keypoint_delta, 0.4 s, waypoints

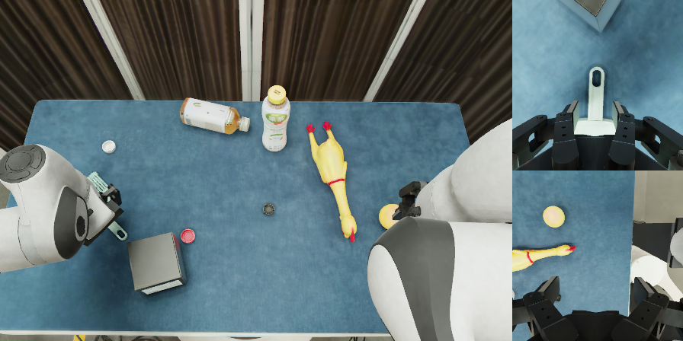R 224 574 113, -1 100 -3, -3 -3 -100, 85. L -342 829 222, 0 100 0, -66 0 -76, 40. Camera 873, 0 92 38, 100 0 0

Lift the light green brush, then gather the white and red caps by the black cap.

L499517502500499499502500497
